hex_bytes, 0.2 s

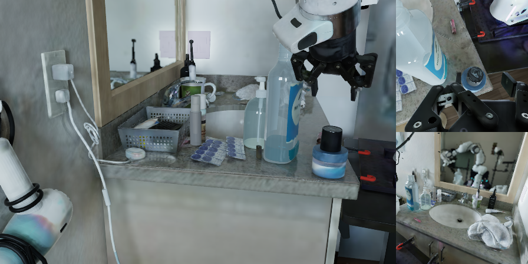R 262 140 709, 31 78 54, 86 1 -50, 67. Camera 315, 0 29 96, 100 0 0

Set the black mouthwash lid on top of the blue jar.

7FA7F88017F88157F83A3
